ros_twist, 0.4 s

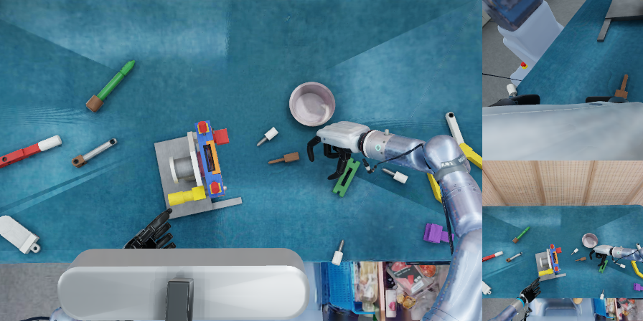R 395 -212 103, -67 45 -59, 72 58 -38, 54, tips -19 87 125, -34 127 145, -35 76 91, -47 74 74, -61 70 60. L 286 129 112, 88 -42 19, 22 1 -98, 44, tips 11 91 124, 30 123 148, 31 83 91, 43 84 73, 56 79 58. Camera 235 -33 1152, 16 0 -99, 1 -100 0

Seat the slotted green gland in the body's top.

right_twist: {linear: {x: -0.015, y: -0.111, z: -0.059}, angular: {x: -0.24, y: -0.99, z: 0.69}}
right_gripper: {position: 0.053}
right_thumb: {thumb_x: 0.000, thumb_y: 0.000, thumb_z: 0.000}
right_index: {index_x: 0.000, index_y: 0.000, index_z: 0.000}
right_middle: {middle_x: 0.000, middle_y: 0.000, middle_z: 0.000}
right_ring: {ring_x: 0.000, ring_y: 0.000, ring_z: 0.000}
right_little: {little_x: 0.000, little_y: 0.000, little_z: 0.000}
left_twist: {linear: {x: 0.000, y: 0.000, z: 0.000}, angular: {x: 0.00, y: 0.00, z: 0.00}}
left_gripper: {position: 0.051}
left_thumb: {thumb_x: 0.000, thumb_y: 0.000, thumb_z: 0.000}
left_index: {index_x: 0.000, index_y: 0.000, index_z: 0.000}
left_middle: {middle_x: 0.000, middle_y: 0.000, middle_z: 0.000}
left_ring: {ring_x: 0.000, ring_y: 0.000, ring_z: 0.000}
left_little: {little_x: 0.000, little_y: 0.000, little_z: 0.000}
